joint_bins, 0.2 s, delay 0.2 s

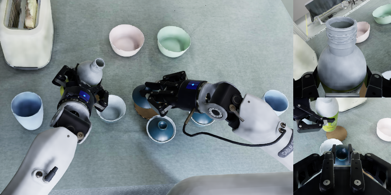R joints -33 -13 52 -96 55 0 47, 423 52 168, 49 66 -58, 80 -60 0, 26. L joints -11 27 -30 -96 -83 5 -28, 486 201 147, 89 -20 -41, -38 -83 -41, 66. Camera -2 208 861, 49 -19 -85, -11 -98 15

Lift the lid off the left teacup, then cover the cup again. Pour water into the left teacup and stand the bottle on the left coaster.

126 143 134 152 134 128 116 0 126 122 138 135 149 127 128 74
